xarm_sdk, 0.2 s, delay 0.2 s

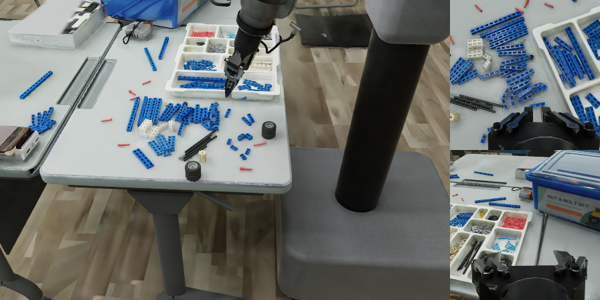R 290 -334 122, 78 19 -60, 23 -97 -1, 88. L 372 138 66, 27 -15 -95, -36 -93 4, 12. Camera 326 934 568, 5 -77 -64, -100 -7 0
right.set_servo_cartesian([289.9, -334.3, 121.8, -178.9, -53.2, 12.7])
right.set_gripper_position(850)
left.set_servo_cartesian([371.7, 137.5, 65.7, 177.3, -17.7, -20.5])
left.set_gripper_position(113)

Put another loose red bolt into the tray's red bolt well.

left.set_servo_cartesian([353.1, 197.9, 61.1, 177.9, -15.1, -14.7])
left.set_gripper_position(116)
